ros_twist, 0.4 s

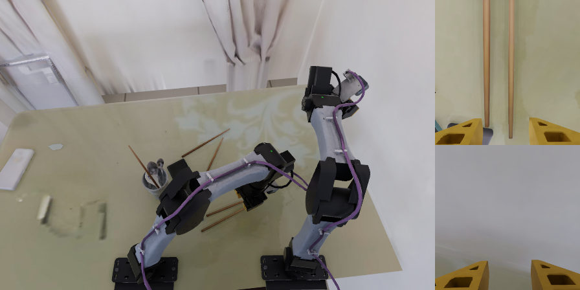R 442 -421 253, 32 -85 -42, -93 -37 4, 24. L 192 -84 81, -10 22 -97, -89 -46 -2, 28. Camera -93 -16 915, 51 2 -86, -1 -100 -2

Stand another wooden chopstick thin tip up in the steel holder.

right_twist: {linear: {x: -0.002, y: 0.001, z: 0.000}, angular: {x: 0.00, y: 0.01, z: 0.00}}
right_gripper: {position: 0.025}
left_twist: {linear: {x: 0.001, y: 0.002, z: 0.001}, angular: {x: 0.01, y: 0.00, z: 0.01}}
left_gripper: {position: 0.028}
